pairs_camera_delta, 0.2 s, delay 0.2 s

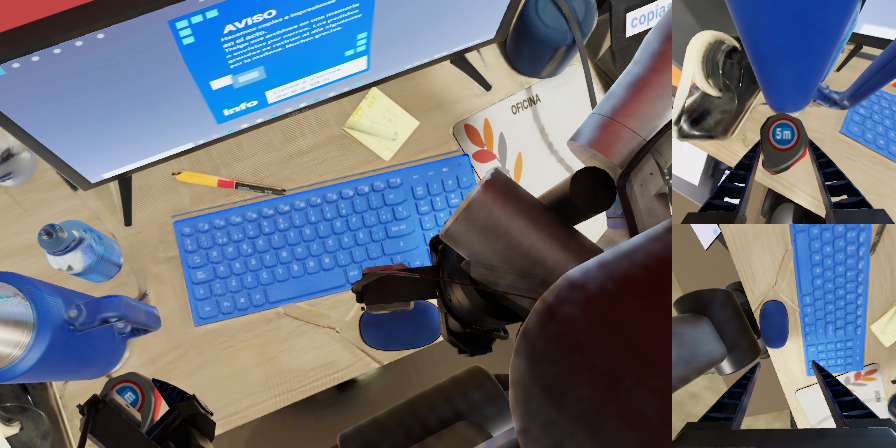R 124 77 793, -9 21 97, -11 -97 20, 74. L -219 205 812, -53 -36 77, 68 -72 14, 60. Camera 887, 0 -20 -98

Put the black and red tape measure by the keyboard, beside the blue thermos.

R: position x=+0 y=+0 z=+0 rotation rx=+0.0 ry=+0.0 rz=+0.1 grip=+1 | L: position x=+93 y=-25 z=+17 rotation rx=-0.6 ry=+4.8 rz=+21.5 grip=-41
